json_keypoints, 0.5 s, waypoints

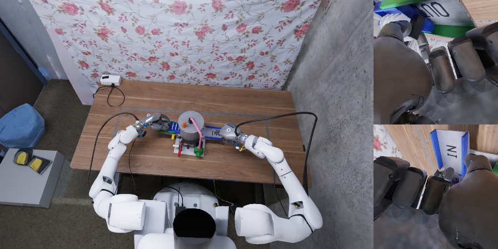R 485 -176 169, 36 -7 -93, -75 -61 -24, 25, tips -58 -146 228, -56 -179 230, -21 -142 134, -1 -145 130, 17 -145 120. L 571 139 123, -6 -70 -71, 99 -11 2, 10, tips -71 157 212, -72 177 214, -35 150 115, -15 151 116, 7 157 113. Camera -93 26 1264, 51 0 -86, 5 -100 2
{"right": {"points": [442.0, -168.3, 281.0, 501.6, -162.3, 174.7, 467.7, -189.9, 163.6], "thumb": [-57.6, -146.0, 228.2], "index": [-55.6, -179.3, 229.9], "middle": [-20.6, -141.8, 133.6], "ring": [-0.8, -144.8, 130.1], "little": [17.3, -145.5, 119.6]}, "left": {"points": [579.1, 223.3, 208.3, 586.3, 137.3, 123.6, 556.7, 140.6, 123.0], "thumb": [-71.1, 157.2, 212.4], "index": [-72.1, 176.8, 213.6], "middle": [-35.4, 149.6, 114.9], "ring": [-15.4, 151.2, 115.5], "little": [7.4, 157.2, 113.1]}}

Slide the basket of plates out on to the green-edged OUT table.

{"right": {"points": [441.8, -168.3, 280.8, 502.4, -161.6, 174.7, 466.6, -190.7, 163.1], "thumb": [-57.2, -146.8, 227.9], "index": [-55.5, -178.9, 229.8], "ring": [-0.9, -144.9, 130.0]}, "left": {"points": [583.0, 265.1, 209.0, 585.9, 180.0, 123.9, 566.0, 182.1, 123.5]}}
